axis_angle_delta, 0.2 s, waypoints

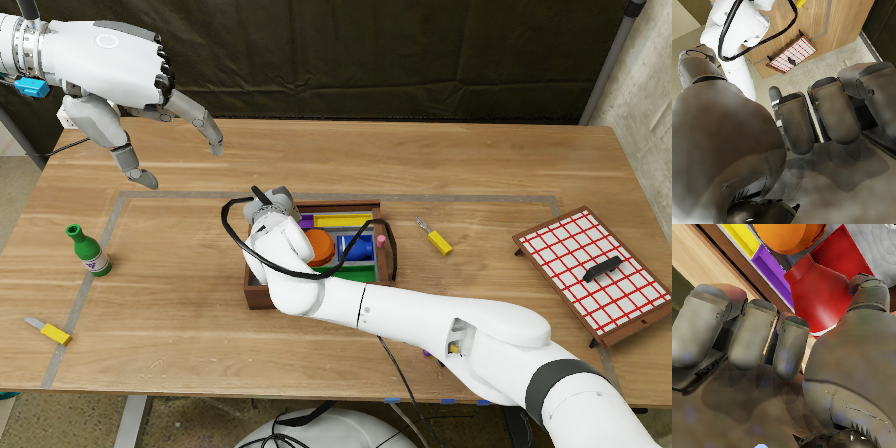R 580 109 93, 11 -22 -97, -99 -2 -11, 51, tips -69 -134 229, -67 -200 230, -31 -147 129, -10 -149 125, 9 -156 118. L 415 160 485, -1 -26 -97, 41 -88 23, 68, tips -60 126 220, -59 207 221, -20 149 122, 1 151 118, 20 157 110. Camera 26 -13 889, 59 0 -80, -1 -100 0

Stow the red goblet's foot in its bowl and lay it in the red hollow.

right position: 0.3 0.4 -0.6; rotation: -0.89 -0.36 -0.27 1.5; gripper: 0.5; thumb: 0.0 0.0 0.0; index: 0.0 -0.1 0.0; middle: 0.0 0.0 0.0; little: 0.0 0.0 0.0
left position: 0.0 0.0 0.0; rotation: -0.51 -0.65 0.56 0.1; gripper: 7.1; thumb: 0.0 0.0 0.0; index: 0.0 -0.1 0.0; middle: 0.0 0.0 0.0
